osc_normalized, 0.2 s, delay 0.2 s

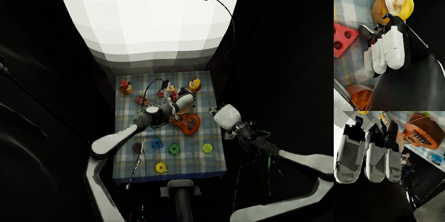R 403 -220 67, 2 42 -91, -87 -44 -22, 93, tips 37 135 71, 40 13 87, 26 79 3, 39 82 -12, 57 74 -22. L 579 -45 14, 58 10 -81, 13 -99 -3, 44, tips 22 -107 82, 23 -41 88, 19 -76 14, 35 -76 4, 52 -75 -7. Camera 71 33 1095, 37 -2 -93, -6 -100 -1

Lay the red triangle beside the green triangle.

[0.000, 0.000, 0.000, 0.000, 0.000, 0.000, -1.00, 0.000, 0.000, 0.000, 0.000, 0.000, 0.000, 0.000, 0.000, 0.000, 0.000, 0.000, 0.000, 0.000, 0.000, 0.000, -0.015, 0.003, -0.009, 0.000, 0.000, 0.000, 0.18, 0.000, 0.000, 0.000, 0.000, 0.000, 0.000, 0.000, 0.000, 0.000, 0.000, 0.000, 0.000, 0.000, 0.000, 0.000]
